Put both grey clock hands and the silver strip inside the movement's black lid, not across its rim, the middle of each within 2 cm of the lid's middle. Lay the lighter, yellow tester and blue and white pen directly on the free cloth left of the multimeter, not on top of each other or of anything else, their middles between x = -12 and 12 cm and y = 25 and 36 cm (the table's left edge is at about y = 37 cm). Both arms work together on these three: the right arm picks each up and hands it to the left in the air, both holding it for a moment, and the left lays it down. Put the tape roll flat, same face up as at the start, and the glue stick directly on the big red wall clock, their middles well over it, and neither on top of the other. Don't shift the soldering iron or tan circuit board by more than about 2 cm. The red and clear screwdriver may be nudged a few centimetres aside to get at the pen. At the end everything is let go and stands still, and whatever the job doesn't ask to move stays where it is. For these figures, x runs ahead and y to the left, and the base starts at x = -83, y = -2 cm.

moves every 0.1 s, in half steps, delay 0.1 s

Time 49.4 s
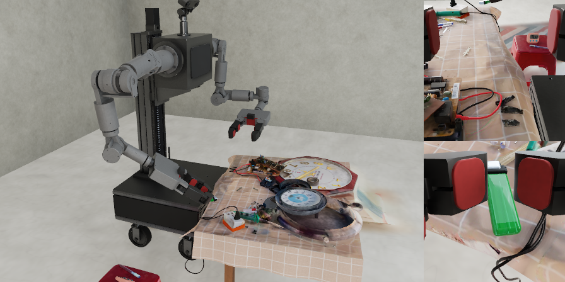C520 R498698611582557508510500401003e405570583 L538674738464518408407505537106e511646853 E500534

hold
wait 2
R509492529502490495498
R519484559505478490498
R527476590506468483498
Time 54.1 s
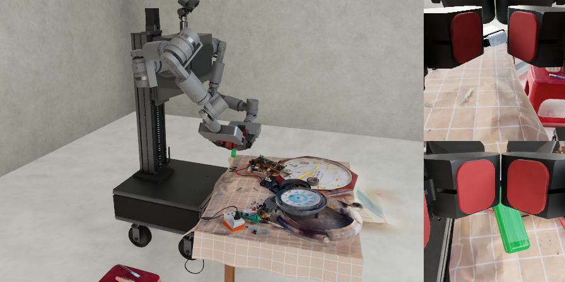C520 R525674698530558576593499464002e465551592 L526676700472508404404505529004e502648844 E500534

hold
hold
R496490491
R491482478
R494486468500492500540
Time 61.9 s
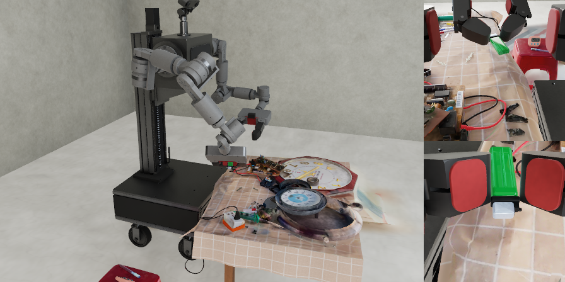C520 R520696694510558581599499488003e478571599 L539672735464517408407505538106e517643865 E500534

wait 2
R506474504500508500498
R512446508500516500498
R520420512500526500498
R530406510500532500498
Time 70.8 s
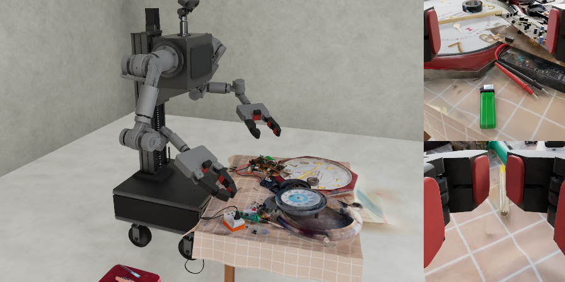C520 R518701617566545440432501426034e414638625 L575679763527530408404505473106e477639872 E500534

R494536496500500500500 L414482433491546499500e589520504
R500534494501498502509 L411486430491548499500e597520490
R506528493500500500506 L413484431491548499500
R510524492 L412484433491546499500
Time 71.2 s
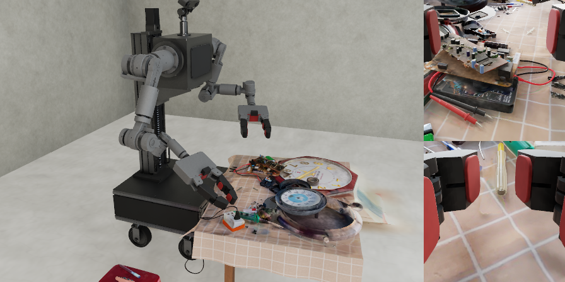C520 R518709616566546441433500426042e414638625 L557676749495524403400503506106e495642873 E500534

R513520489 L416484434491544499500
R513514489500498500514 L437488447491534499500
R515508488 L458490463493524498500
R515506490 L478494481497514499500
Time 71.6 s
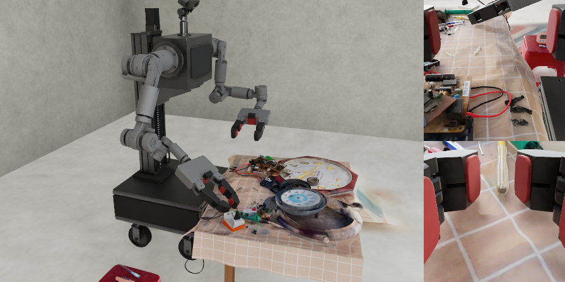C520 R520712614566546441433501426037e415638625 L541674737467518407406505534106e513643867 E500534

R515504488500500500508 L494496496
R509506494500500500491 L500498500
R502508499501500502483
R500508500500502500478
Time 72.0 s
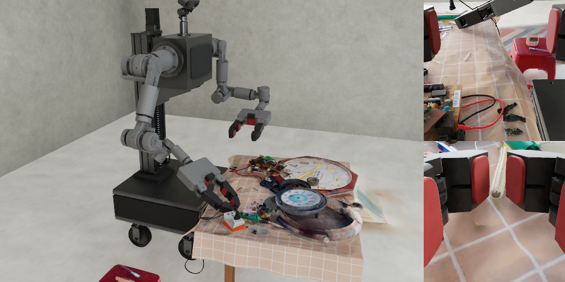C520 R522713612566545441433501426020e416638624 L538673735463517409408505538106e517643865 E500534

R500508500500502500481
R500506500e509498494
R498504501e508498493
hold
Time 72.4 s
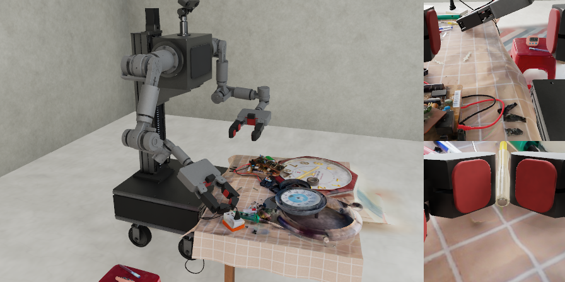C520 R522715611566546440433500426002e417638624 L538673735463517409408505538106e517643865 E500534

R500502500
hold
hold
R488498513
R478496526
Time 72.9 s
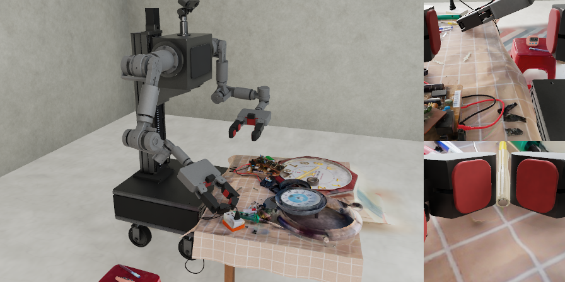C520 R522715612566546440433500426002e417638625 L538673735463517409408505538106e517643865 E500534

R474486534
R475478535
R480460531
R485442527
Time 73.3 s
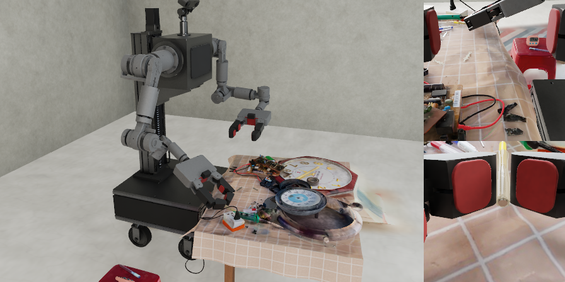C520 R517711618566546440432501426002e415639628 L538673735463517409408505538106e517643865 E500534

R492434518
R495432510
R497462503
R500492500
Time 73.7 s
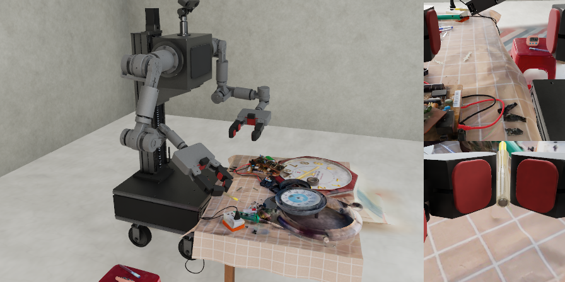C520 R515698622566546440432501426002e414639628 L538673735463517409408505538106e517643865 E500534

hold
hold
hold
R501494514499486496499
R502488532497474493499
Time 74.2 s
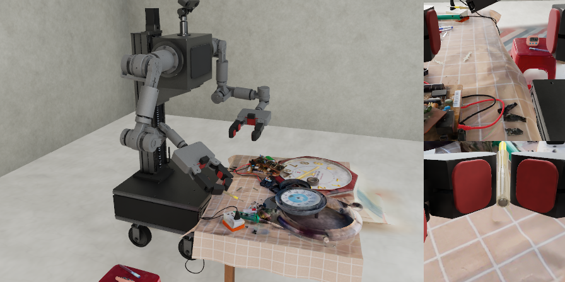C520 R515697622566546440432501427002e414639628 L538673735463517409408505538106e517643865 E500534

R503484546496462489499
R505478558494452485499
R504478559492450484499
R504478561492450484499
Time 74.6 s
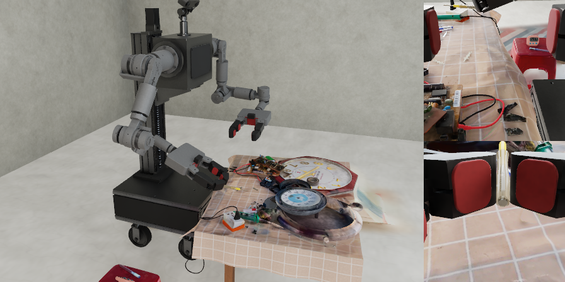C520 R516694633585536462458503409002e410629613 L539673735463517409408505538106e517643865 E500534

R505476558492450486499
R504478561495448487499
R505478562497446493499e536426428
R505476562497446499499
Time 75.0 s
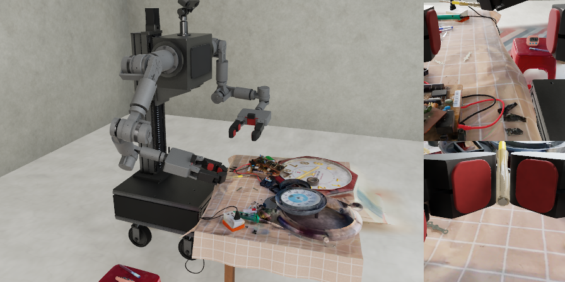C520 R517689646596526496495502400002e412617599 L538673735463517409408505538106e517643865 E500534

R506476560498448501499
R505476562500448500499
R505476562500446500499
R506476560497446499499
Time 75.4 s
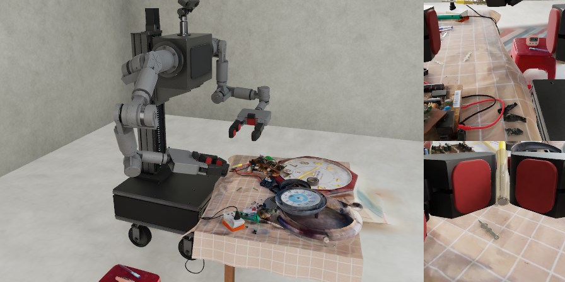C520 R518685659592526529530502405002e419601587 L538673735463517409408505538106e517643865 E500534

R508476559493448503499
R508476559488448507499
R507478557486448508499
R509478557484450508499
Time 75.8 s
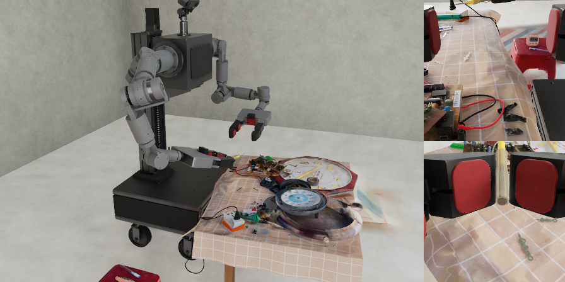C520 R518680672570532564567500426002e431580581 L538673735463517409408505538106e517643865 E500534

R508478559484450508499
R507476557486450508499e633416534
R505480545490460506499
R503486535491470506499
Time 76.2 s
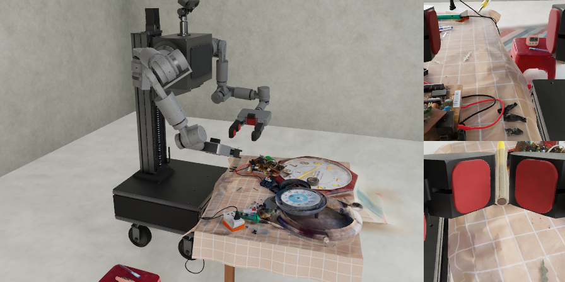C520 R520676684542544580589499454002e452564584 L538673735463517409408505538106e517643865 E500534

R502494521494484502499
R500500506
hold
hold
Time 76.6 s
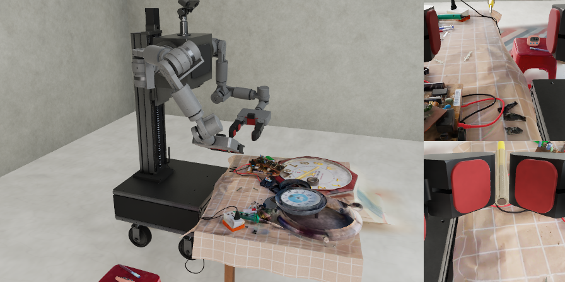C520 R521674689532547583593499464002e463559589 L539673735464517408408505538106e516643865 E500534

hold
L490500469
L481498441502502499500
L472494410504502499500
L471496391506502498500
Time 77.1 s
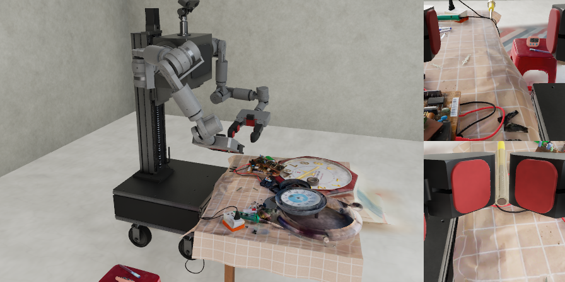C520 R521674689532547583593499464002e463559589 L536673727463518409408504538106e516644861 E500534

L470498400504504499490
L474504416501502497490
L477506430501500497488
L479512440500500500486
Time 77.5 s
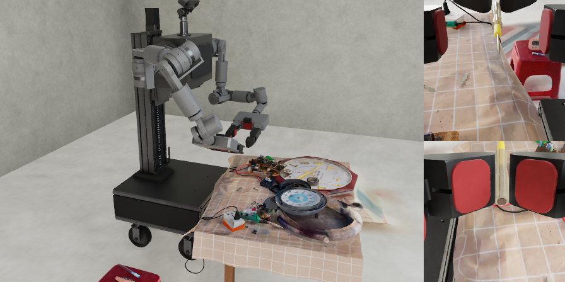C520 R520674689532547582593499464002e462559589 L530672707462521410409505540092e517646849 E500534

L482512453500500500468
L486506463500500500472
L491506478500500500494
L495502487500500500466
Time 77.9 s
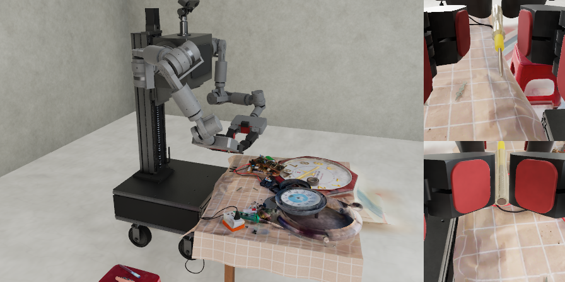C520 R520674688532547582593499464002e462559589 L526674698461521410409504540038e516647843 E500534

L496500491500500500479
L499502492500500500483
L496502491
L496502489e510498503
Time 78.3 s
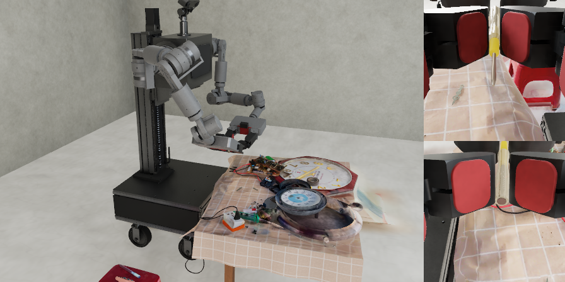C520 R520674689532546583593500464002e462559589 L525675696461520410409504541003e516647841 E500534

L496502491e510498505
L499502492
L499502496
hold
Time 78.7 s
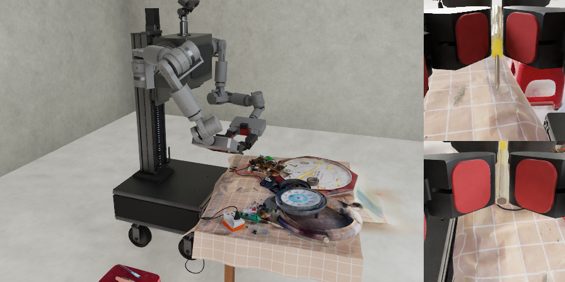C520 R521675688532547582593500464002e462559589 L525676694462521410409505540002e517646841 E500534

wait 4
R496496491500500500540
R493492481500500500540
R488486470500500500540 L510500531
R487484462500500500540 L519500561
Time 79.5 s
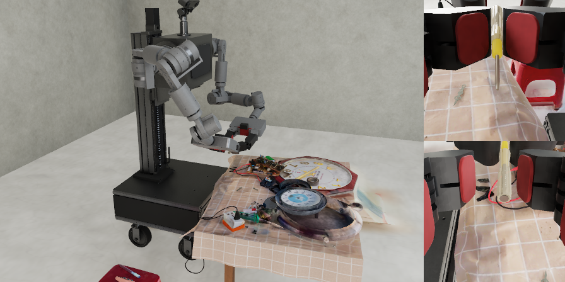C520 R519674686532547582593499464049e461558588 L525676695461521410409505541002e517646842 E500534

R483480451500500500540 L529504579
R478476444500500500530 L533506584502496499498
R492492452504512499517 L542512597504488499498
R504510462507524497500 L549520610504482500498
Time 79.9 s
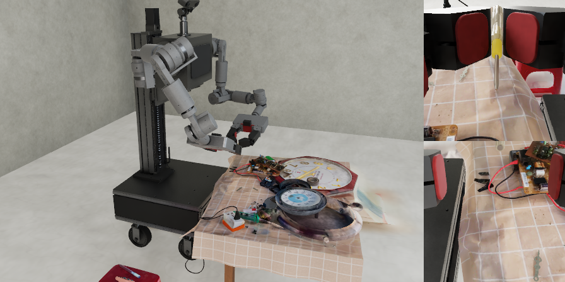C520 R516669675534546582593499462105e454555586 L532676711464522409408505538002e516646853 E500534

R510522453509538496500 L551526613506480500498
R514528443511548496500 L551526615506478498498
R516530436513550495500 L552524613506478500498
R514532437513550495500 L550524613506480500498
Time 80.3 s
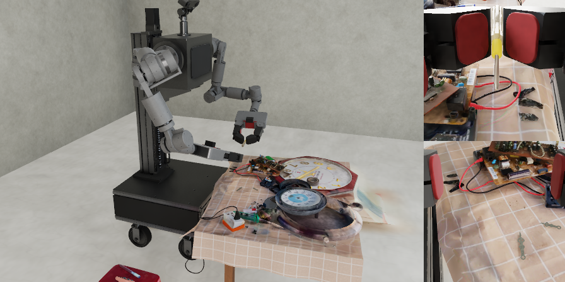C520 R518674665557539573579501438106e439565581 L543682735479526406403504523002e505643870 E500534

R512534437512552498500 L550528612506480500498
R514532437510552498500 L551532609506478500498
R513532435505552502500 L539548584504482499498
R511534436500552506500 L529564559502488499498
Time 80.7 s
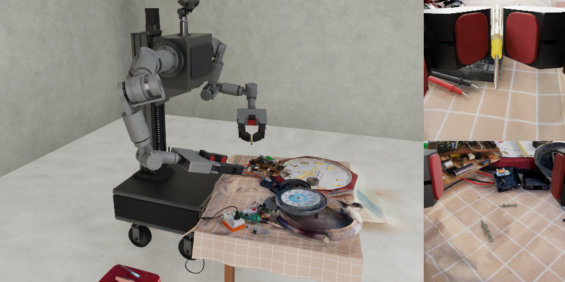C520 R522681653581532549550504414106e425580580 L555688758494530405400505508002e497639880 E500534

R513534435498552507500 L516574524
R513534435500552506500 L504580500
R513534435500552506500 L503568492
R515534434500552504500 L502556493
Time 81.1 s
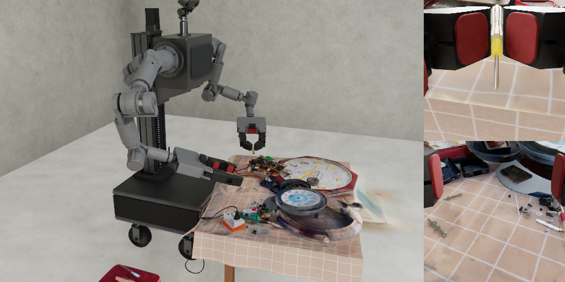C520 R525687639592536515514504401106e420591584 L557705764497531405400505504002e498640878 E500534

R512534437501550513500 L500542496
R512532442503548520500 L500530496
R512532442506548521500 L501512502500500500540
R513532439505548519500 L500496506500500500540
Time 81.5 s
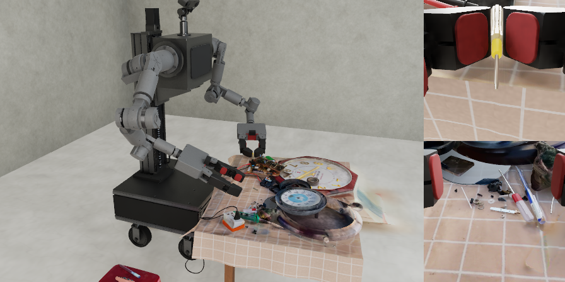C520 R529692626588544481477504403106e421607591 L557713763497531405400505505010e502642874 E500534

R512532444504546520500 L500484511500500500527
R512528444504546520500e571566556 L501476513
R510524460504536516500e568546547 L501462513
R511516472504526511500 L499452513500500500511
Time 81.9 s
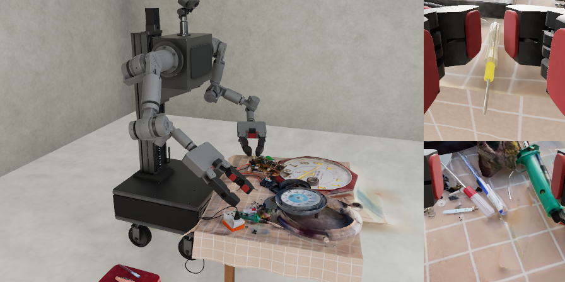C520 R532698614570556456445502416106e430621600 L558708764497531405400505505043e500641876 E500534

R505508485502514506500 L499440513500500500537e474492515
R497504497 L498428511500500500535e474490515
L499438509501500502533
L498450507501500502524
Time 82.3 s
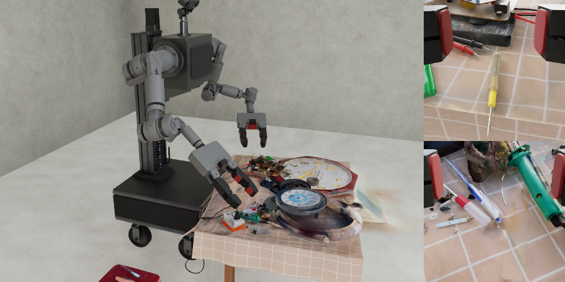C520 R534699611564559451438501421106e437624604 L558695767497530405400504504093e495639880 E500534

L500472504500500500506
L498494501
hold
hold
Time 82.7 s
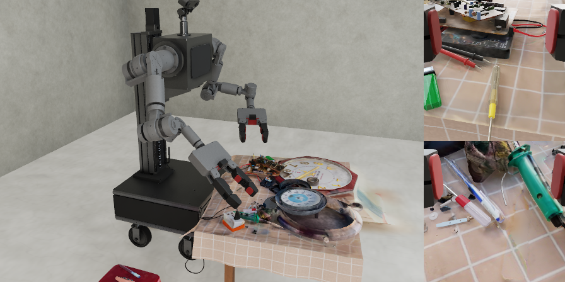C520 R534699611564559451438501421106e437624605 L558689767498530405400504504106e494638882 E500534

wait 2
R500508496501502502460 L500472500
R503514490501506504460 L500444500
R503516490501508504460 L481440467496510500500
R502518493503506501460 L462446435492520501500
R502518493503506501496 L453462417490526502500
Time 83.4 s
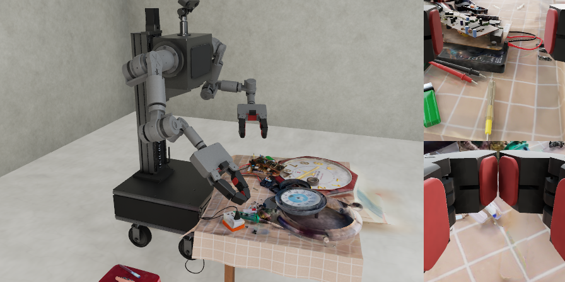C520 R534702610561561449436500423013e438625606 L555680764493529405400504508106e496638882 E500534

R503518490501508504490e494516517 L450476408490528502500
R503516492501508504500e493518520 L451480407489528500500
R502518493503506503500 L450482410489528500500e567520429
R502518493503506503500 L463486431492522501500e553514437
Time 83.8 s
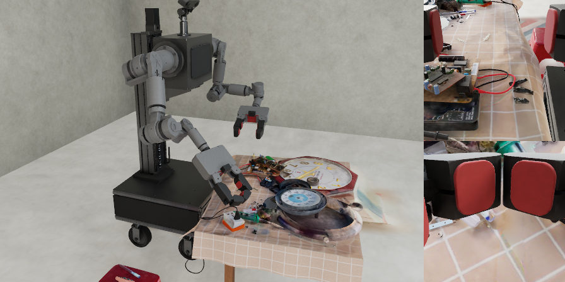C520 R534706607556562446431499427001e438628609 L544674744473521406404504528106e509641874 E500534

R502516493501506504500 L476488449494516500500
R502520495e486518520 L487494473496508500500
R501524497500502500500e478520521 L498500494
R498528501
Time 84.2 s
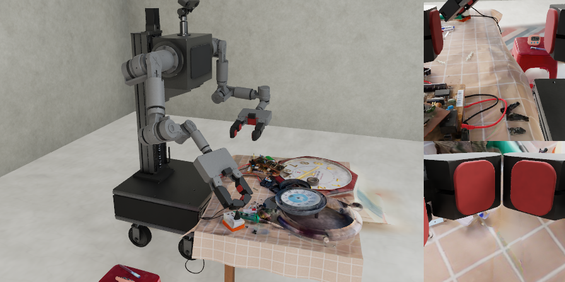C520 R534709605553564444429499430001e437630612 L539673735463517409408506538106e518643865 E500534

R500526500
R500500500500500500500
R500500500
R488514498
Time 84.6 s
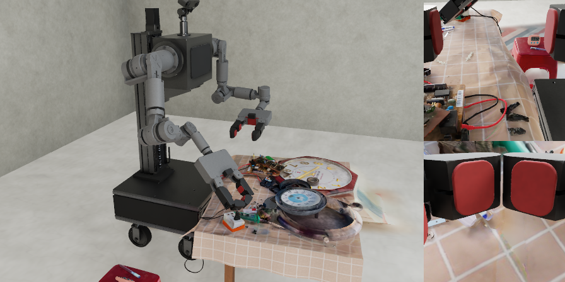C520 R535710606554563444430497429001e436631613 L539673735463517409408506538106e518643865 E500534

R494500500
hold
hold
hold
